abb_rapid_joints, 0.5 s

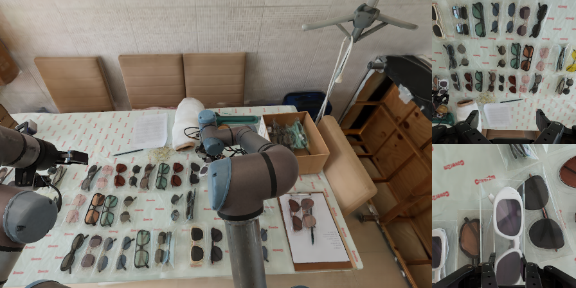R joints 101 -52 84 -121 -90 33, 652 -45 39, -1 0 -100, 37 93 -1, 37. L joints 72 -127 111 -101 -82 -16, 365 361 439, 48 -2 -87, -1 100 -3, 88. Camera -70 -62 989, 66 -2 -75, -4 -100 -1
T_ROB_R: MoveAbsJ [100.6,-52.3,84.4,-121.2,-89.6,32.5], vmax, fine, tool0;
T_ROB_R: g_MoveTo 37.1;
T_ROB_L: MoveAbsJ [72.4,-127.4,111.3,-101.4,-82.4,-15.8], vmax, fine, tool0;
T_ROB_L: g_MoveTo 87.6;

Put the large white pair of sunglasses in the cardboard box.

T_ROB_R: MoveAbsJ [90.3,-62.6,82.0,-107.5,-90.3,41.6], vmax, fine, tool0;
T_ROB_R: g_MoveTo 0.4;
